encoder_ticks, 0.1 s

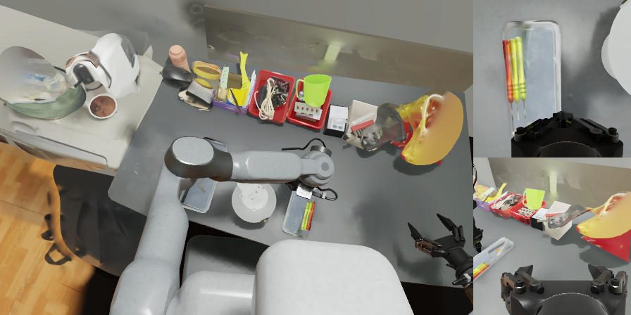R joints 84 -75 -86 115 4 -28 -79, 296 -454 197, 76 31 -57, 37 -93 -1, 89. L joints -9 -91 78 -72 27 -23 70, 399 -109 13, 1 7 -100, 23 97 7, 3. Camera 59 58 1311, 32 2 -95, 9 -100 1
3004,1200,1072,3359,2095,1725,1149,89,1947,1011,2931,1229,2353,1786,2850,3

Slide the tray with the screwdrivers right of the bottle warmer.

3004,1200,1072,3359,2095,1725,1149,89,1945,1011,2929,1227,2353,1787,2851,0
